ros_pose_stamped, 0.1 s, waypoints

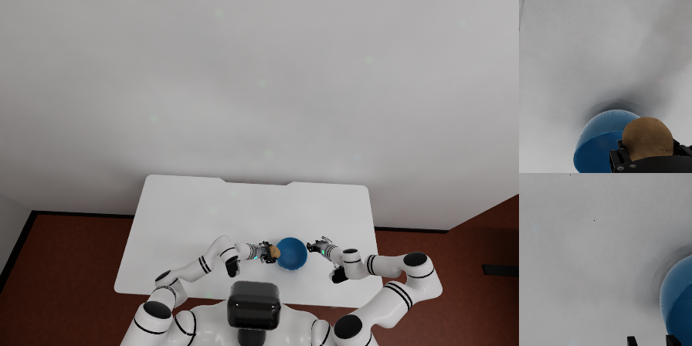R 350 -234 117, 42 22 -88, -36 93 6, 34. L 301 -54 121, 22 -49 -84, 91 41 0, 51. Camera 9 -13 1320, 49 3 -87, 6 -100 0
right_pose: {position: {x: 0.3497, y: -0.2339, z: 0.1172}, orientation: {x: -0.170, y: 0.955, z: 0.073, w: 0.231}}
right_gripper: {position: 0.0341}
left_pose: {position: {x: 0.3008, y: -0.0537, z: 0.1213}, orientation: {x: 0.521, y: 0.806, z: -0.152, w: 0.235}}
left_gripper: {position: 0.0515}

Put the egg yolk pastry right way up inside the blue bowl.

right_pose: {position: {x: 0.3496, y: -0.2336, z: 0.1173}, orientation: {x: -0.170, y: 0.955, z: 0.073, w: 0.234}}
left_pose: {position: {x: 0.3092, y: -0.1124, z: 0.1230}, orientation: {x: 0.539, y: 0.791, z: -0.164, w: 0.239}}
left_gripper: {position: 0.0402}
